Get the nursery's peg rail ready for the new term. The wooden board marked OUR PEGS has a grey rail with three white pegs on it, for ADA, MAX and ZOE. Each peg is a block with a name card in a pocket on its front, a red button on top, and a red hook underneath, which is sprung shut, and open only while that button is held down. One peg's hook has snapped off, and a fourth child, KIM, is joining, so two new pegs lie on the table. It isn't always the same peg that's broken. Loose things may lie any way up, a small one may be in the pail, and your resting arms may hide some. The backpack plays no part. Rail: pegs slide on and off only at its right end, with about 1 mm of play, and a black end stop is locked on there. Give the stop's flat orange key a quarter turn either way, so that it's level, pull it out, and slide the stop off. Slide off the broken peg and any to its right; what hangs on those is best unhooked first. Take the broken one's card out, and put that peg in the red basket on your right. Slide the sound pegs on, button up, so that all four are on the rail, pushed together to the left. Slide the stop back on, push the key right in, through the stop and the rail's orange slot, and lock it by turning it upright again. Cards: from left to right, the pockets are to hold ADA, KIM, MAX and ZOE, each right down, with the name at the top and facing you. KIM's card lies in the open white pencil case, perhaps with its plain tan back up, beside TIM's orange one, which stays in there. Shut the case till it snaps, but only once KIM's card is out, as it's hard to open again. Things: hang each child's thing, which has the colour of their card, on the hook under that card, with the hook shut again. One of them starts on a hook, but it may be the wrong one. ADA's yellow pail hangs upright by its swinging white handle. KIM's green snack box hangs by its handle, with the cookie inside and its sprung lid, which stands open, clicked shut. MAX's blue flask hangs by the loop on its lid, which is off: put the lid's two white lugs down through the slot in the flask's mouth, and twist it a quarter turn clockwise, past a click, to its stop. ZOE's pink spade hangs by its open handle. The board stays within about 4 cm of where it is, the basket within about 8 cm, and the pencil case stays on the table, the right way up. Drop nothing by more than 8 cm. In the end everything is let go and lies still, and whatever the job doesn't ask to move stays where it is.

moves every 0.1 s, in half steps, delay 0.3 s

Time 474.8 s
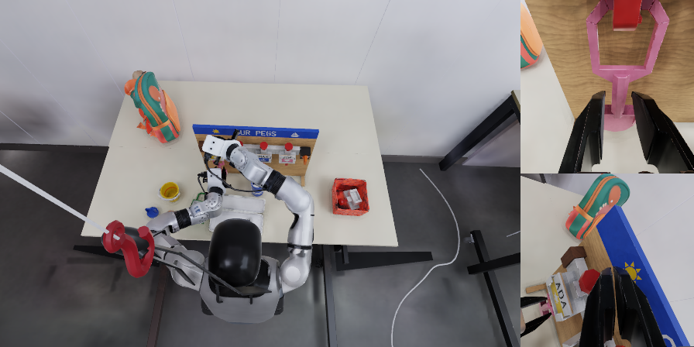C563 R461690382438539568538440570000e524677321 L461738380503528596600500497011e422715312

L500496502502500500490
hold
hold
hold
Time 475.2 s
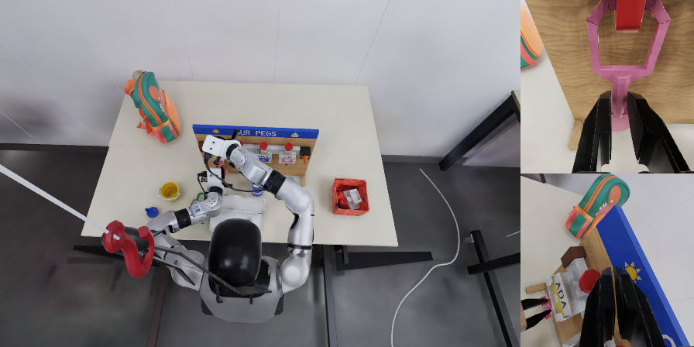C563 R461690382438539568538440570000e524677321 L461738380503527596600500497011e422715312

hold
R500520500 L499498504
R498536500 L497496505
R496536499 L497496505
R500530500
R502528500 L496502501
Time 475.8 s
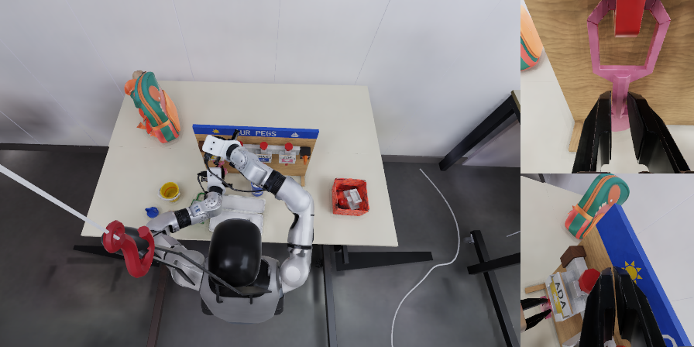C563 R461693382438539568538440570000e525678321 L461737381503526597600500497011e422715312

R500530498 L496504499
R502518500 L496504499
R504522501
R502524500
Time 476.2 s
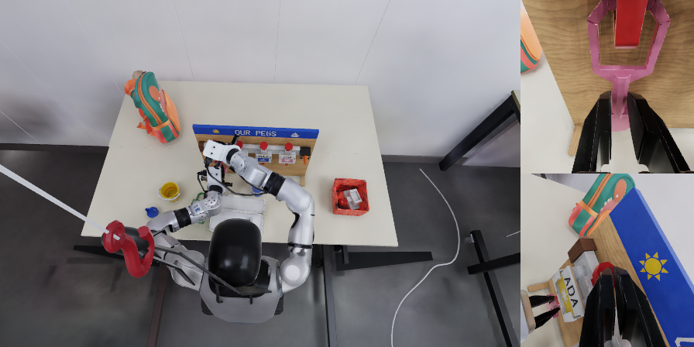C563 R461697382437538568539440570000e525681322 L461736381503526597600500497011e422714312

R504528501
R502530500
R502532499
R502526499
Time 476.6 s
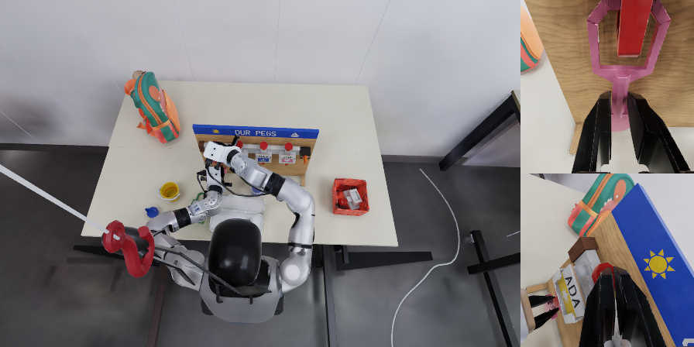C563 R461698382437538568539439569000e526682323 L461737381503526596600500497011e421714312

R502522499
R503518497
R503518497
R503516497
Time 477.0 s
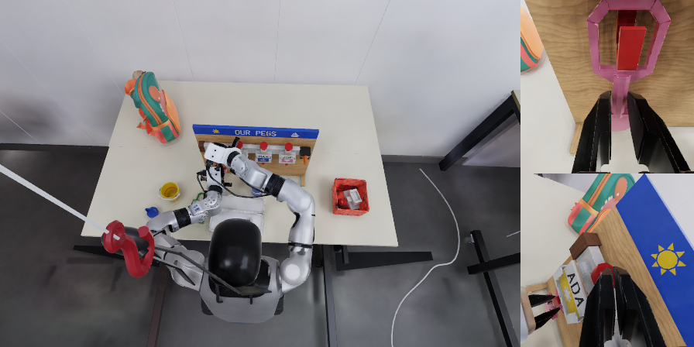C563 R461700382437537569539439569000e526683323 L461737381503526596600500497012e421714312

R502516499
R502514499
R502510499
R502508499
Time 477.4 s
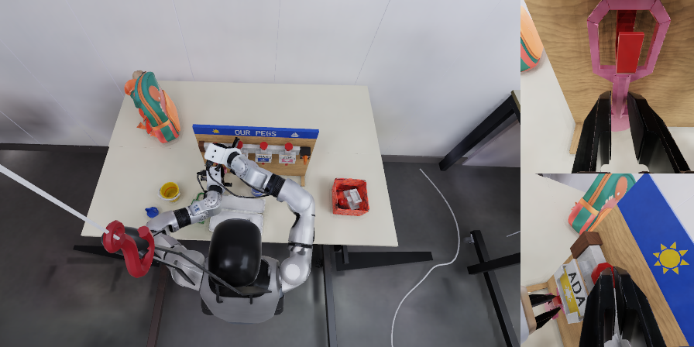C563 R461701382437538568539439569000e526683323 L461737381503526596600500497012e421714312

R502506500
R502506500
R502506500
R500506500
R502506500 L501500490
R502504500 L499502479
R500504500 L500502467
R500506500 L500502459
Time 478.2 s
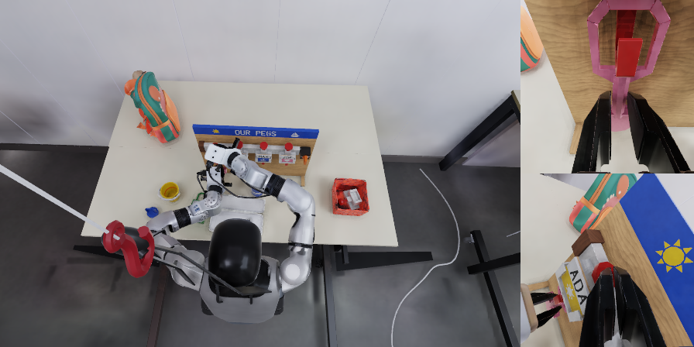C563 R461701382437538568539439569000e527683323 L461737381503526596600500497012e421714312

R500506500 L502502445
R500504500 L501504432
R500488500 L504502452
R500470500 L507506473
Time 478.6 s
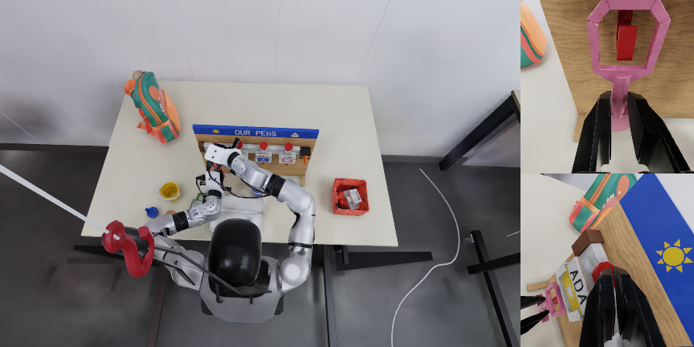C563 R461701382437538568539439569000e526683323 L460737376502527596600500498012e419714310

R502456499 L504508491
R500442498 L501506494
R504442491 L501508496
R509446488502500507500 L501506496
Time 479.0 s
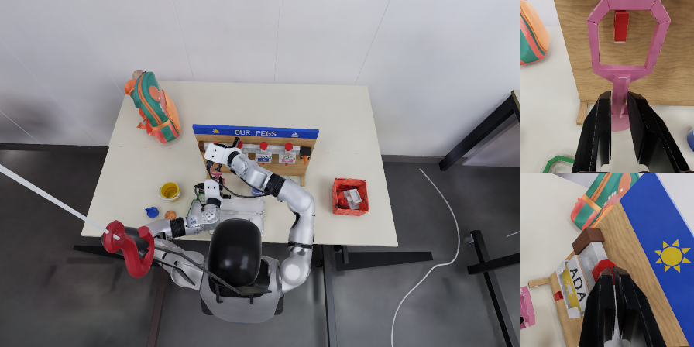C563 R461700382439541568537439570000e526682323 L460736369503526597600500497012e417714307

R510454486502500507500 L501504496
R498454483504498507500
R498456485507498506500
R499458487507498506500
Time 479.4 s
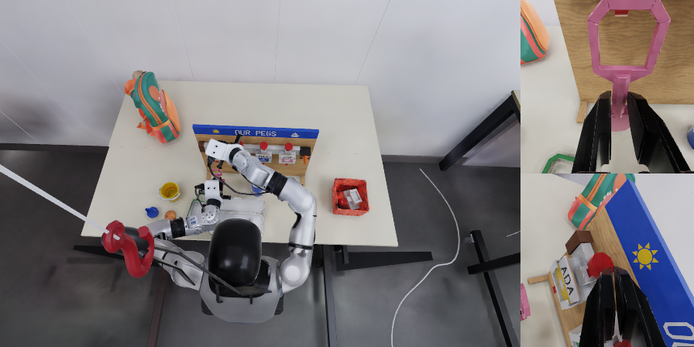C563 R464695381440542568538440571000e527678321 L460737368503526596600500497012e417714307

R501456490506498508500
R499456489506498508500
R497458489506498508500
R494464490505498505500
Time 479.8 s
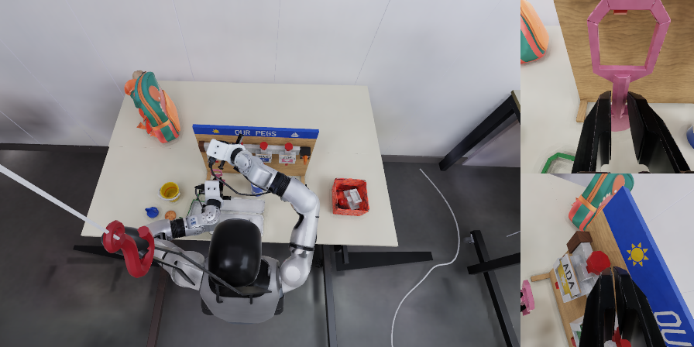C563 R465693379440543568538440571000e529677321 L461737368503526596600500497012e417714307

R493468494505498505500
R493470496507498506500
R492472498506498508500
R494472499506498508500
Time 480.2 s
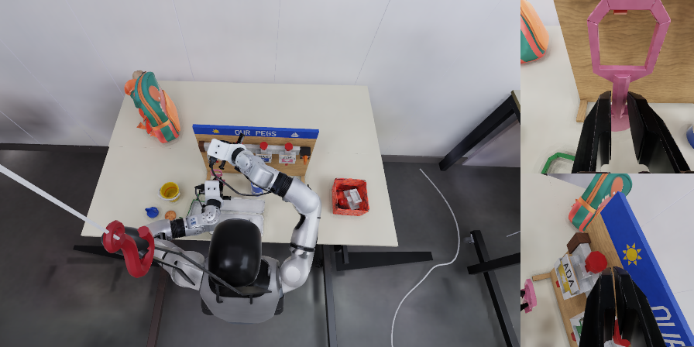C563 R466691378440543568537440571000e529675320 L461737368503526596600500497012e417714307

R494472499506498508500
R494476499505498505500
R496484499
R498492501
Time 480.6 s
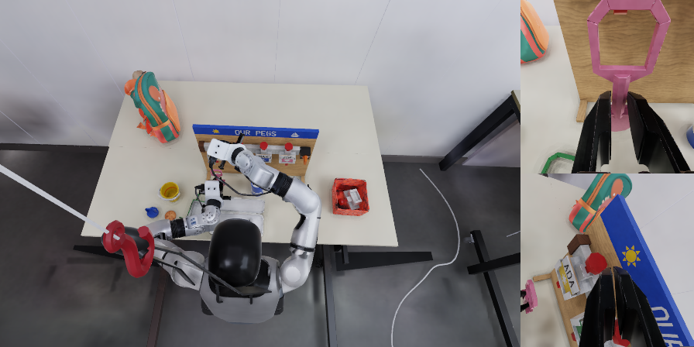C563 R466689378439541568538440571000e529675320 L461737368503526596600500497012e417714307

hold
hold
hold
hold
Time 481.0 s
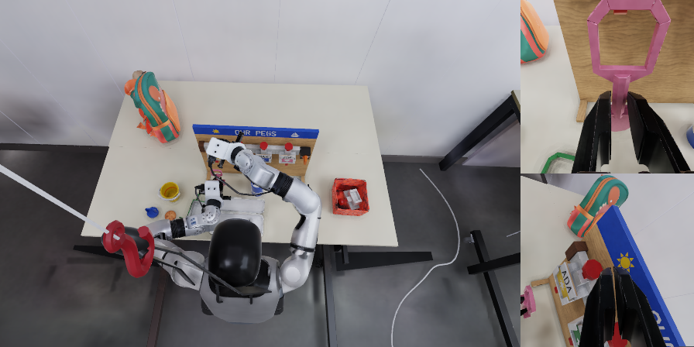C563 R465687378438539568539440570000e529675320 L461737368503526596600500497012e417715307

L522484487
L542470473500504500490
L559458463498508500490
L540472471
L548476475498506501490
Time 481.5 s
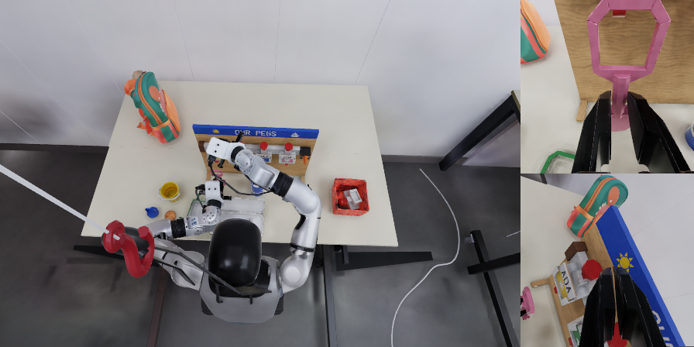C563 R465687378438540568539440570000e529675320 L464734366504525597600499496012e418715308

L557476477
L573470473498508500490
L549482479498506501490e548556506
L550488490500504502490e574602476
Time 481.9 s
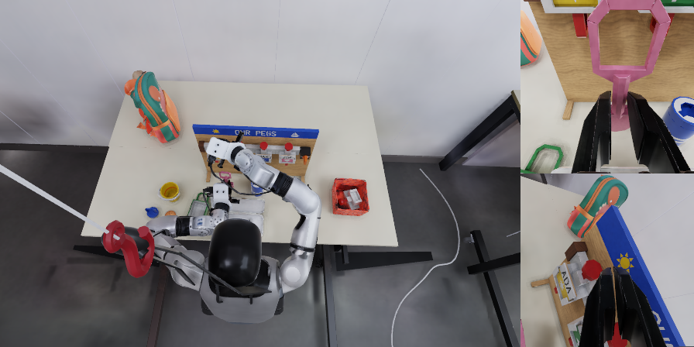C563 R465687378438540568538440570000e529675320 L471729362507526596600499493012e422716312

L560488499501504502490
L571476506507504504490
L541484508506500508490e575536488
L546498505502502507490
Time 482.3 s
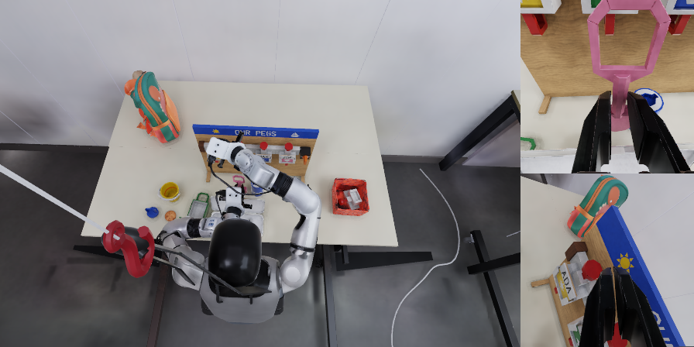C563 R465687378438540568538440570000e529675320 L487727357515529594599495486012e435727313

L561502503502506507490
L585504499501510504490
L565506496501508504490e559508488
R531502502498508500500 L561516503500508502490e552510480
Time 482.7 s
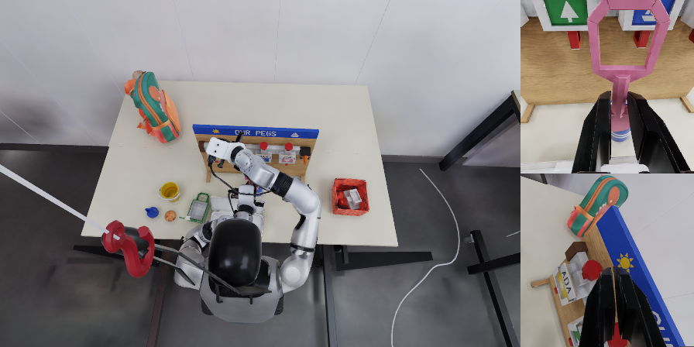C563 R465687378438540568538440570000e529675319 L495725359514527595599498487012e450735311

R559504503495514497500 L564524514501508502490
R577510499491516496500 L575528521501508504490
R552512497491512496500 L561520511501508502490
R551512494493512496500 L559526513502508500490
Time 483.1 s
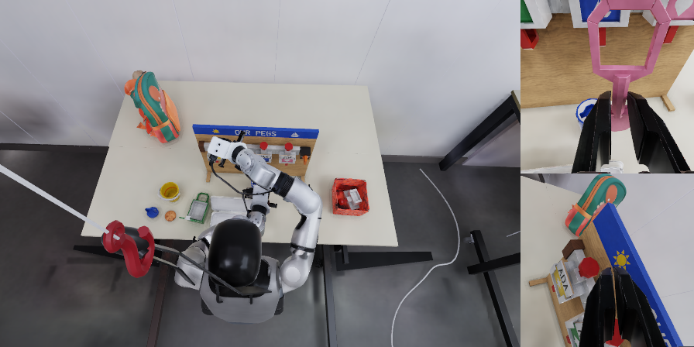C563 R468687378440539570540440569000e531674319 L505727359517528595598498483012e458735310

R563512497491516496500 L563532518502508500490e537494491
R581508500490520498500 L577538524502510500490e548488489
R554510497492512498500 L553526518502508500490
R554510497493512496500 L526510511
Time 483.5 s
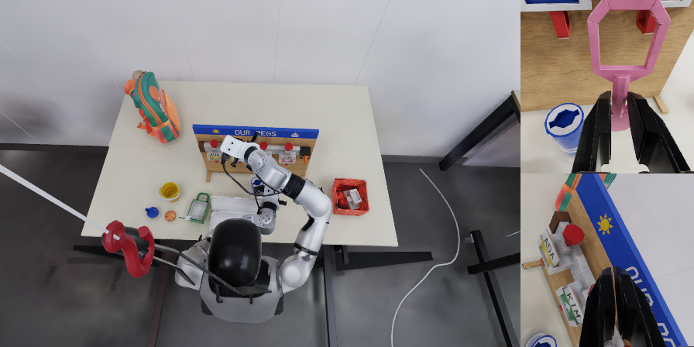C563 R479687379448544573545441567000e537673317 L514732363519528594598499481012e464734310

R565510498491516496500 L517496498
R584512501489522495500 L517490492502506499490
R556514500491514496500 L517488490502506499490
R554516499491514496500 L517488490502506499490
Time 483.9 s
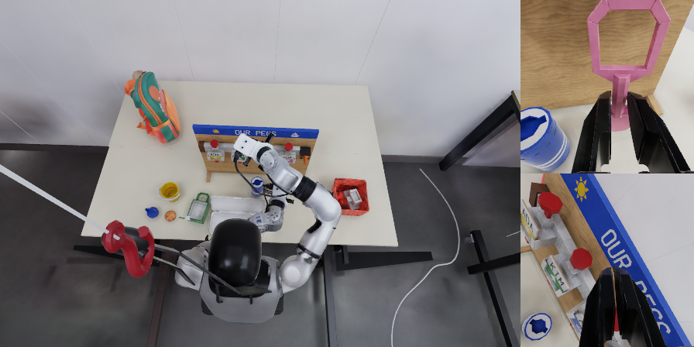C563 R493687379457547577552443564000e543673314 L521738367520529594598500479012e469733309

R566514500489516495500 L517488490502506499490
R581512500489520495500 L515492491502506499490
R560512501493516494500 L510496492
R553510503493516494500 L505498495
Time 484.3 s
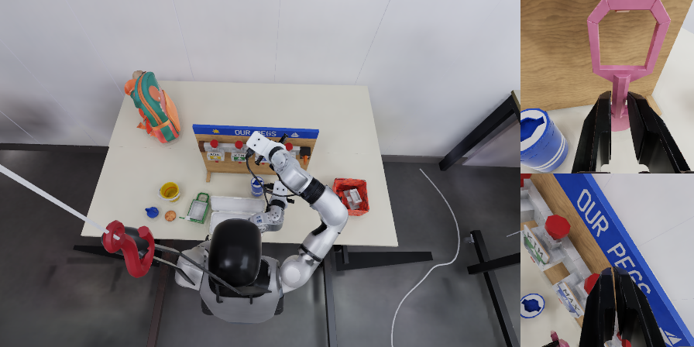C563 R504688379466551579557445561000e547672311 L521737367521528594598499478012e469733309

R547510502493514494500
R549510502495514497500
R545510503495512497500
R532510502497510497500
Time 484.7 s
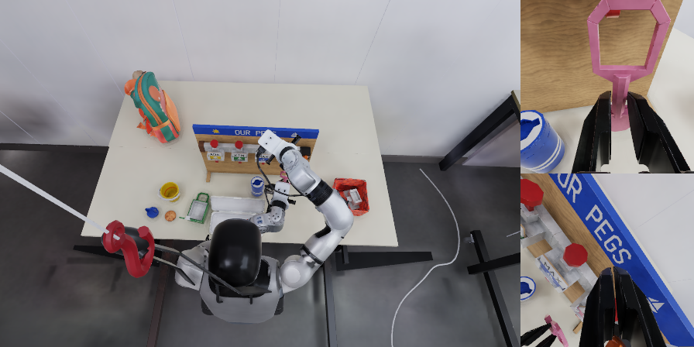C563 R513689379473555579561446558000e549672309 L523736366523527594597499476012e469733309

R528510503495508497500
R526508503497508497500
R526508503497508497500
R527508501497508497500
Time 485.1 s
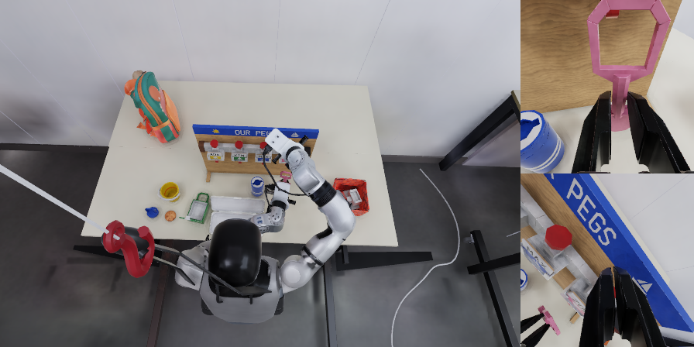C563 R518689379478556580563446556000e550672307 L523736366523527594597500476012e469733309

R527506501496508499500
R518506501496506499500
R512506501
R508506500
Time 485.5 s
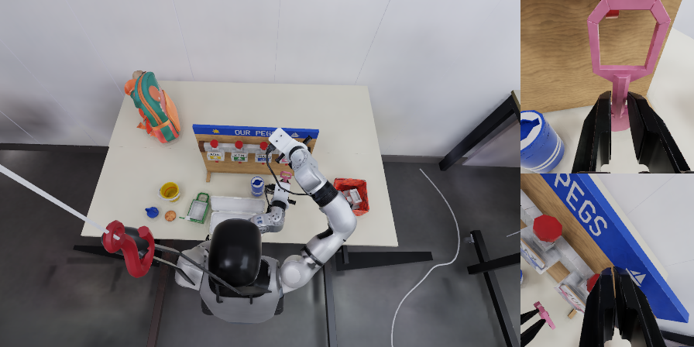C563 R521689380481557580564446554000e551672307 L523736366523527594597500476012e469733309

R506508500
R506508501
R504506501
R504506501
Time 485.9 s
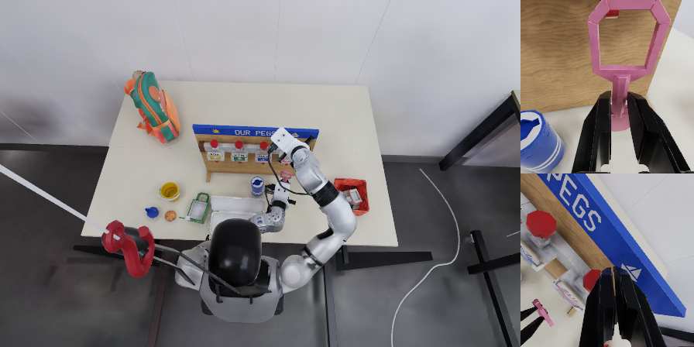C563 R523690380482558580565447554000e551672307 L523736366523527594597500476012e469733309

R502504500
hold
hold
hold
R500522498 L501504511
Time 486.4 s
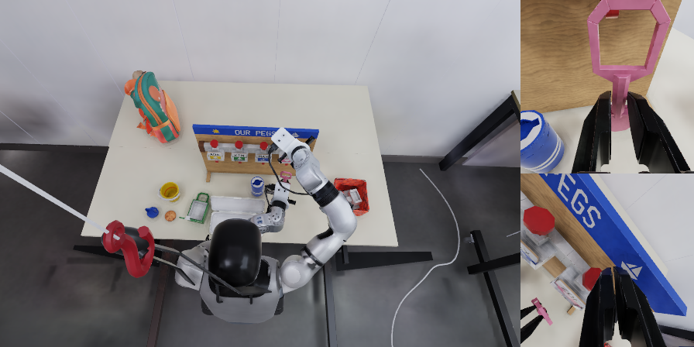C563 R523690380483558579565447554000e551672307 L523736366523527593597499476012e469733309

R501538496 L503508519
R494532492 L503508519
R485518494504494501500 L503506521
R488518497503496503500 L505502522
R490522498 L502502523
R491514496 L500498515
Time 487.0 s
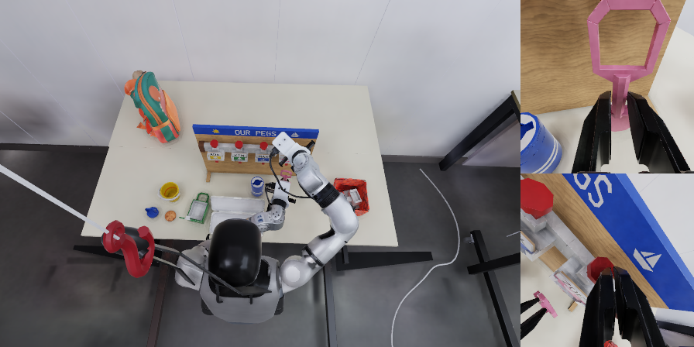C563 R525697379485559579565446553000e553675307 L523738368523528593597499476012e470732309

R491514496 L500496508
R491516496 L501492504
R491520496 L501492504
R491520494 L501492504
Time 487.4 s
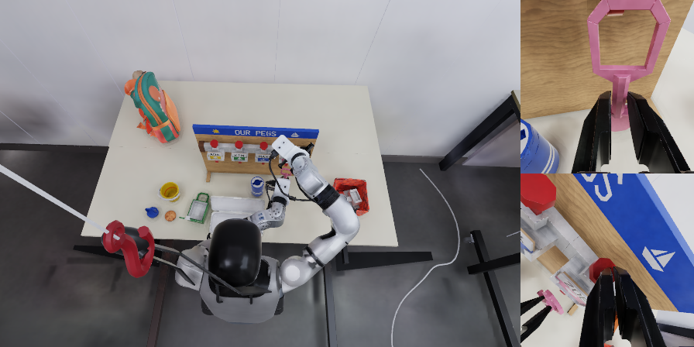C563 R525699380484557580565445552000e554676307 L523740371523528593597499476012e470731310

R491520494 L501492504
R491516494 L501494502
R491510494
R491508494
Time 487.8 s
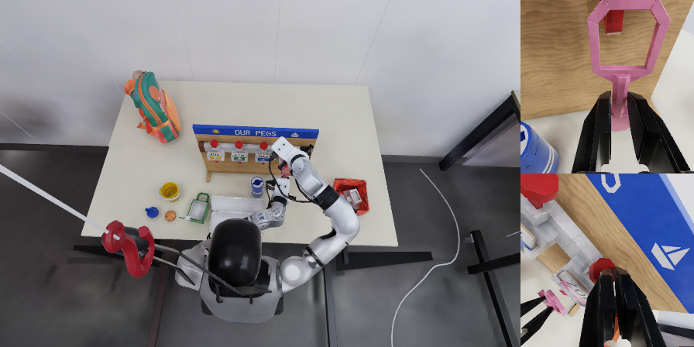C563 R525702380484557581565445552000e555677307 L524739371523528593597499476012e471731310

R491508494
R491508494
R491508494
R491508494
R493508494
R497506497
